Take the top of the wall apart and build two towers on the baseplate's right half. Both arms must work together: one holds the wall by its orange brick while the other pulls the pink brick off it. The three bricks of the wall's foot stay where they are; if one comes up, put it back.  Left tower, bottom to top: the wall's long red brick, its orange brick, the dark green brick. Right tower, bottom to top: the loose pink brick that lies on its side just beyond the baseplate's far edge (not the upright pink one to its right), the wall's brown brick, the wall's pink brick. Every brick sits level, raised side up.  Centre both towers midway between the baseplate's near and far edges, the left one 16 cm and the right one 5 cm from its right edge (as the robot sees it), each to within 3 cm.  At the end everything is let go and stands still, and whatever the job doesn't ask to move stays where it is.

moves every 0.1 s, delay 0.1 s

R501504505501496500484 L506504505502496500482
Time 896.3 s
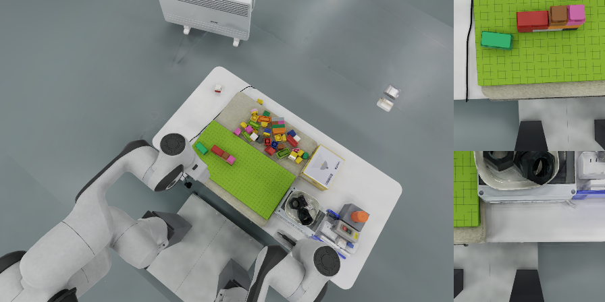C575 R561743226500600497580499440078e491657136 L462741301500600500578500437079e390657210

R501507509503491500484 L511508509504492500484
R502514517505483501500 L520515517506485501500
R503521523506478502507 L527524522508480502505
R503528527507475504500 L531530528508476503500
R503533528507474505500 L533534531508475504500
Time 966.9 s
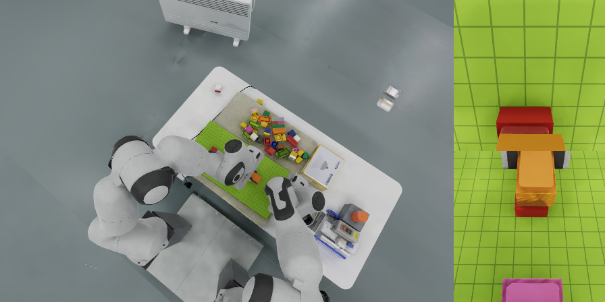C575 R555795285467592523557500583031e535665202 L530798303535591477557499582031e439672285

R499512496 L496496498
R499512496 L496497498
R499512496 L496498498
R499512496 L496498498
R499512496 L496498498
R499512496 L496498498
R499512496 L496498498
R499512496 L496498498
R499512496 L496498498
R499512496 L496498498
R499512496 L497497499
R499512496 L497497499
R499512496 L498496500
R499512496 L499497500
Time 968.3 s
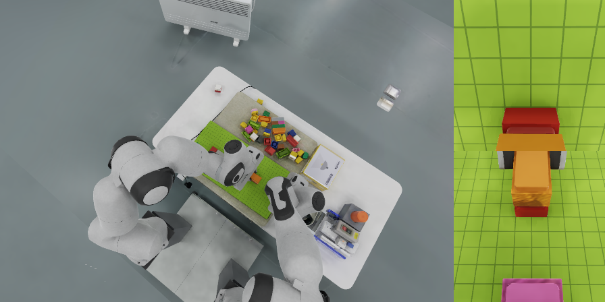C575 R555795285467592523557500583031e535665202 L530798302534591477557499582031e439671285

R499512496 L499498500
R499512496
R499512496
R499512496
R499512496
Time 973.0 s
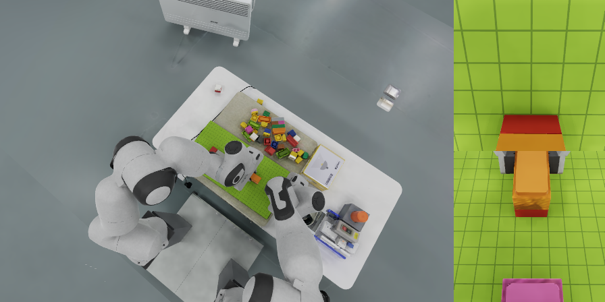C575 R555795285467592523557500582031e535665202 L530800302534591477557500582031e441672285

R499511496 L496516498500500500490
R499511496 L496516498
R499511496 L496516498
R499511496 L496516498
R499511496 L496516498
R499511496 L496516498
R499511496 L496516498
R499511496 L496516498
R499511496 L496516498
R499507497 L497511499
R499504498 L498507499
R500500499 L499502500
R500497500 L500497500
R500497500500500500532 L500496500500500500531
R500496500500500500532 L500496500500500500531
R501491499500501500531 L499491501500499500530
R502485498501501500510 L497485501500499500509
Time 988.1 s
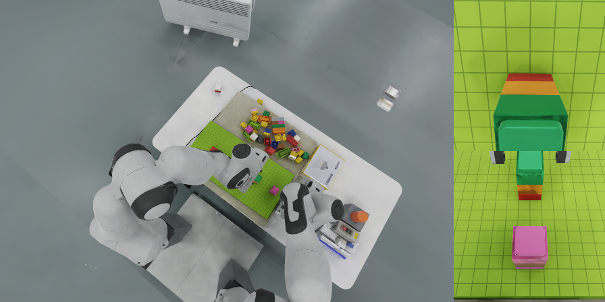C575 R566783277466591523557500582060e533659193 L534793300529594482556498583062e442667276

L492464504
L480451510
L469441515
L455445522
L444454526
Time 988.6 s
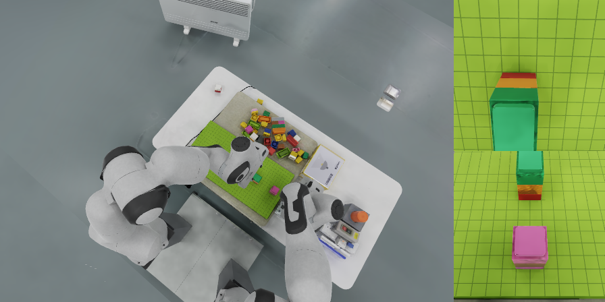C575 R566783277466591523557500582060e533659193 L532783305529594481556499583062e438663272

L436467527
L433476526
L434481525
L435482524
L437482525500502500500
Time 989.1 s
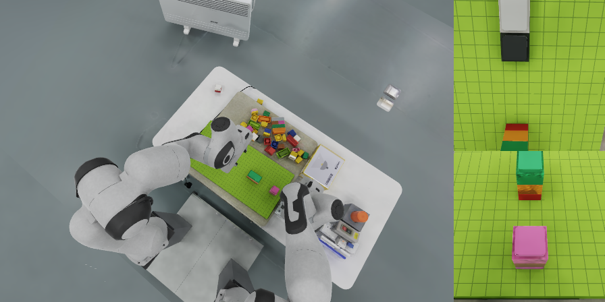C575 R566783277466591523557500582060e533659193 L512773320529594482556499583062e428656264

L438481525
L445481520
L453482515
L465484507
L473486502
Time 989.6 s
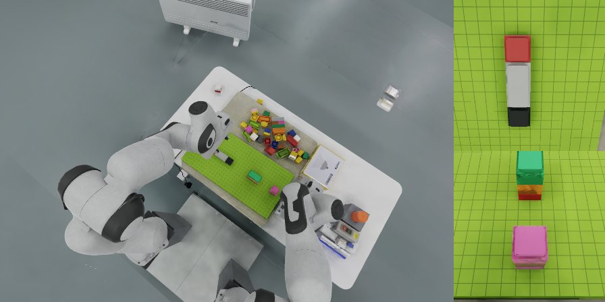C575 R566783277466591523557500582060e533659193 L491769333527595482557499582062e424654261

L482488497
L486489494
L490490492
L492490491
L493490491
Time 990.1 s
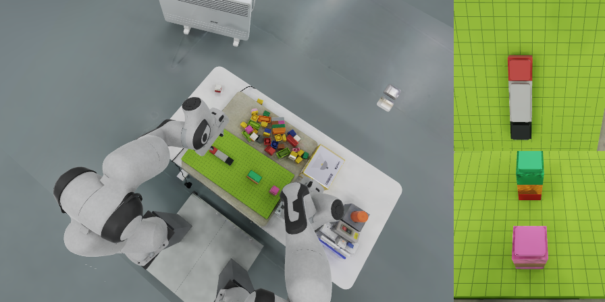C575 R566783277466591523557500582060e533659193 L488768335527595482557499582062e423654260

L494490491
L494491492
L495493493
L497496494
L499499496
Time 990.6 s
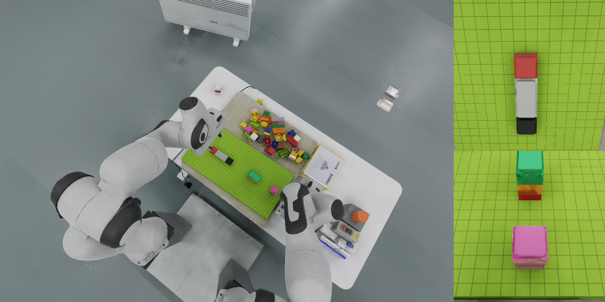C575 R566783277466591523557500582060e533659193 L486766334528594481558499582062e422653257

L501501498
L502502500
L502502502
L502502503
L502502503
L502502503
L502502502
L503502502
L503502502
L503502502
L502502503
L502502503
L502501503
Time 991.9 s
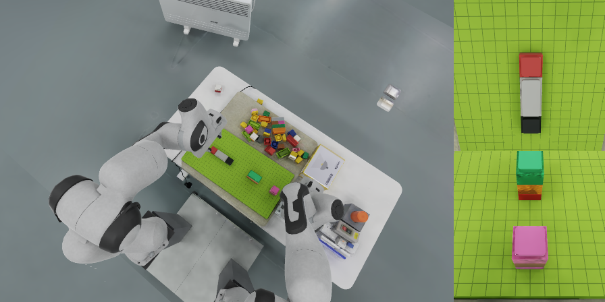C575 R566783277466591523557500582060e533659193 L486765332528594482558499582062e423653255

L502500502
L502500502
L501499502
hold
hold
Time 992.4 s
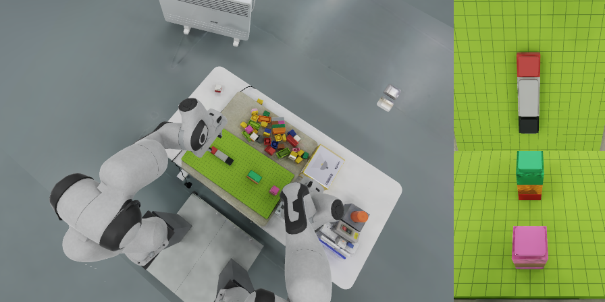C575 R566783277466591523557500582060e533659193 L487766333529594481557499582062e422653256

hold
hold
hold
hold
hold
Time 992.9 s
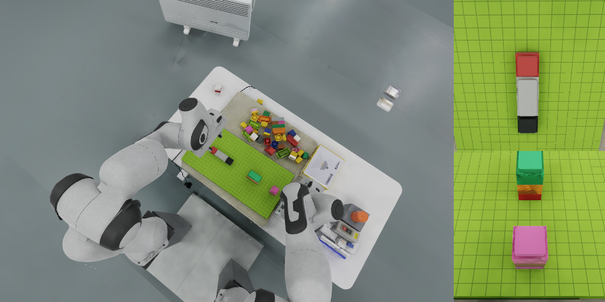C575 R566783277466591523557500582060e533659193 L487766333529594482557499582062e422653256

hold
hold
hold
hold
hold
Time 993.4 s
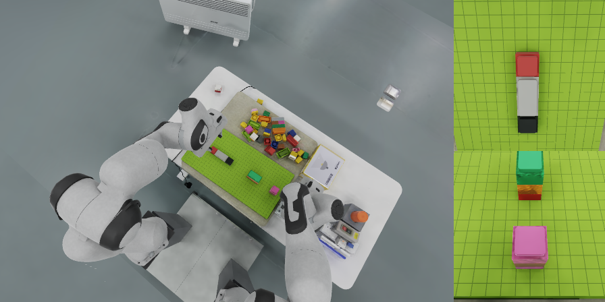C575 R566783277466591523557500582060e533659193 L487766333529594482557499582062e422653256

hold
hold
hold
hold
hold
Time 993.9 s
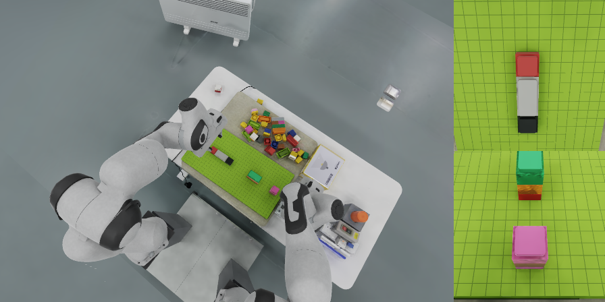C575 R566783277466591523557500582060e533659193 L487766333529594482557499582062e422653256

done
